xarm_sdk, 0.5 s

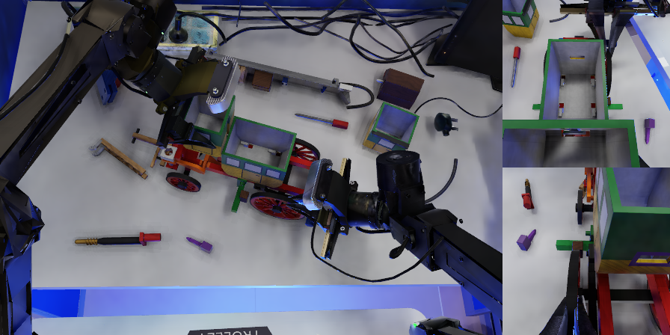R 246 -116 89, 26 83 -49, 95 -30 0, 8. L 343 12 187, -23 -67 -71, -95 32 2, 70. Camera -4 10 856, 38 -7 -92, -4 -100 6
right.set_servo_cartesian([245.6, -116.2, 88.8, -179.9, -60.5, 72.2])
right.set_gripper_position(76)
left.set_servo_cartesian([343.0, 11.5, 187.1, 178.7, -44.9, -107.6])
left.set_gripper_position(676)

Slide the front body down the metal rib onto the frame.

right.set_servo_cartesian([245.6, -116.0, 88.8, -179.9, -60.5, 72.3])
right.set_gripper_position(0)
left.set_servo_cartesian([343.4, 11.5, 185.1, 179.9, -45.5, -108.1])
left.set_gripper_position(277)
